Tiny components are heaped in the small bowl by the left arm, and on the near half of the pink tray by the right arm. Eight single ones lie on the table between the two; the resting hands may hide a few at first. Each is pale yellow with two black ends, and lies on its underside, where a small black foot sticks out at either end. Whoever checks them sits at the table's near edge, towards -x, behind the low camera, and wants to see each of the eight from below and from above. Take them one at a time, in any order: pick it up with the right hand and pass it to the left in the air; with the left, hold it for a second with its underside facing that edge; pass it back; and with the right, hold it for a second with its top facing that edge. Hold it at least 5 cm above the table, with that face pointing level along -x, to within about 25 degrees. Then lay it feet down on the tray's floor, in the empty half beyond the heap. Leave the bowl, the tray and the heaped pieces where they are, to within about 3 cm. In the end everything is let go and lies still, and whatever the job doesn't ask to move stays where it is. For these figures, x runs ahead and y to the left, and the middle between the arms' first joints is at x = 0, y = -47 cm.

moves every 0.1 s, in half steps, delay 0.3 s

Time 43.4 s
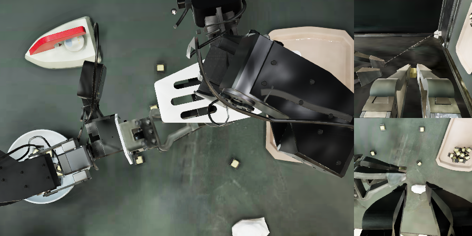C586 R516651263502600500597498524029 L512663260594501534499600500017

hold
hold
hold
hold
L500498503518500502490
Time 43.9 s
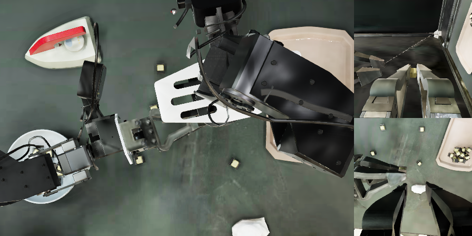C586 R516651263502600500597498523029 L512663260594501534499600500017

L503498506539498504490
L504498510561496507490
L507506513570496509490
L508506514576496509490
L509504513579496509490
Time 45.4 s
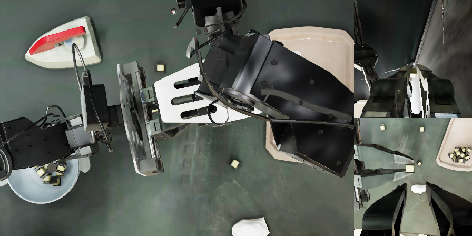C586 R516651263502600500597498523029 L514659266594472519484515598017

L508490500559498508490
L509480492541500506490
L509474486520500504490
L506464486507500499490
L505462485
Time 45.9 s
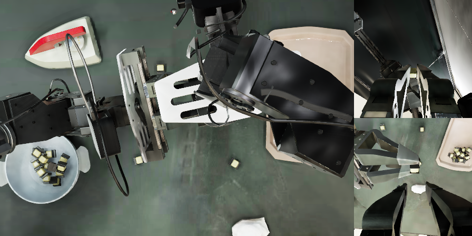C586 R516651263502600500597498523029 L515658267596472505483459590017

L506470483
L508480485
L506488489
L505490490
L503490492
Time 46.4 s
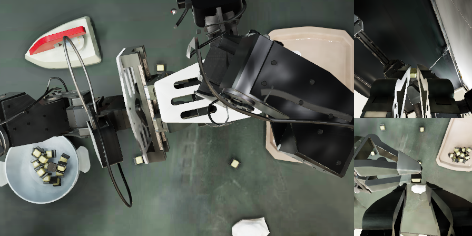C586 R516651263502600500597498523029 L516653267596472504483453587017

L503492492
L503492492
L505494493
L503496494
L501496499
hold
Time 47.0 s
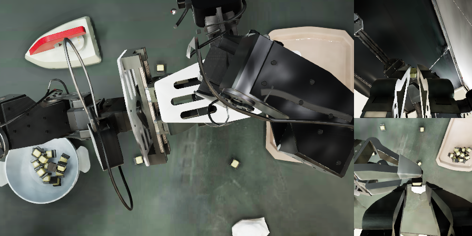C586 R516651263502600500597498523029 L516652266596472504483454587017

hold
hold
hold
R501498501500500500470
R500500500500500500470
R500500500500500500484
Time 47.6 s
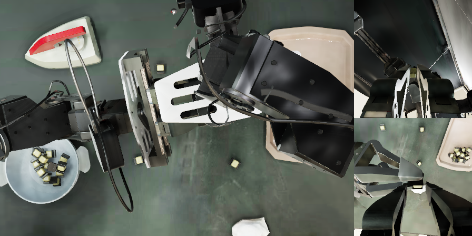C586 R516651263502600500597498523029 L516652265596472504483454587017

R500500500500498500488
R500500500499498501488
R500500500499500501488
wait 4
L500500500500500500526
L500500497500500500526
L500500497500500500519
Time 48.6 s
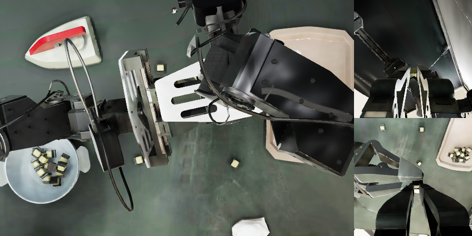C586 R516651263502600500597498523012 L516652265596472504483454587017

hold
hold
hold
hold
L476510498
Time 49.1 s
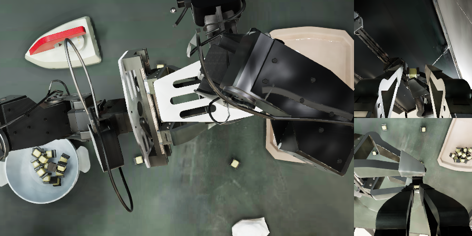C586 R515651263501600500597499523012 L516652265596471504483454587042

L449518498
R506506503514502501490 L407504490492500500500
R511514503530506503490 L375486488482498498500
R514520501552508506490 L369448476469498496500
R516526499565510508490 L375426465462498494500
R517532498573508509490 L390414457459498494500
R520532504576510509490 L397418462458496495500
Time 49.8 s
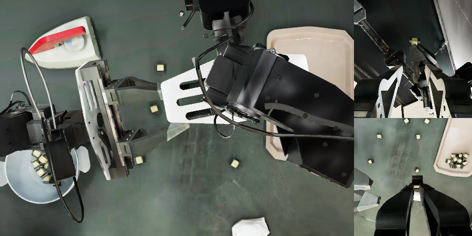C586 R518654265502599511598496520012 L501649261595469505483461590042

R520532506575508507490 L414434468462496497500
R520530506573508506490 L429448473467498500500
R517526506564506504490 L453472481473500503500
R514522503555504504490 L468488489480500505500
R511516503542502502490 L489510497487500507500
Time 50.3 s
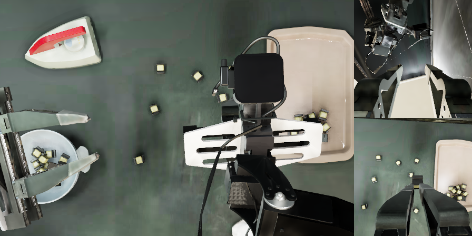C586 R522661265500580561600495506012 L477626252592464515480489597042

R507516502533500500490 L503520503494500508500
R501514501519500497490 L508528506495500507500
R497512500510500496490 L510528507495500507500
R496510498 L510526507495498507500
R496510496 L510528507495498507500
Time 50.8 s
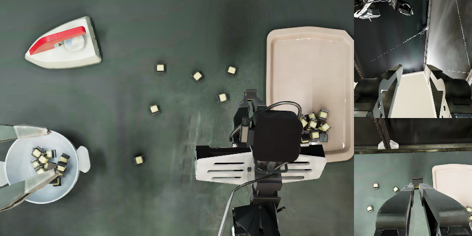C586 R526664266501555583600499500012 L471619249592465518480498598042

R496510496 L508524506497500506500
R496510496 L505516506
R497508497 L504508504
R499506499 L501504501
hold
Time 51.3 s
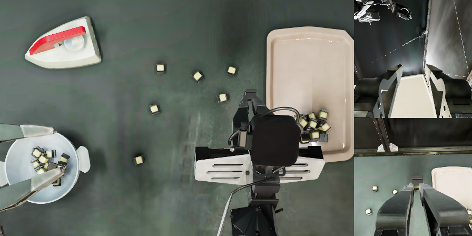C586 R525665266501553585600498500012 L472622249593467518480500598042

hold
hold
hold
hold
hold
